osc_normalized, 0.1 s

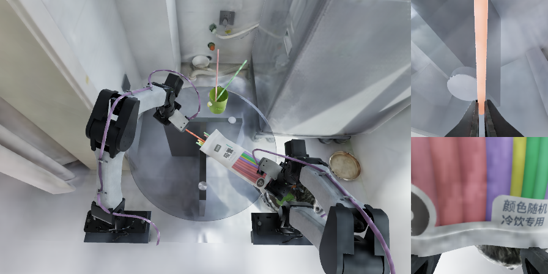R 142 -267 22, 9 11 -99, 81 -59 1, 71. L 422 146 15, 23 7 -97, -81 56 -15, 4. Camera -97 2 859, 45 -1 -89, 1 -100 2

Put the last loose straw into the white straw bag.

[0.000, 0.000, 0.000, 0.000, 0.000, 0.000, -0.57, 0.001, 0.004, -0.003, 0.009, 0.000, -0.001, 0.98]
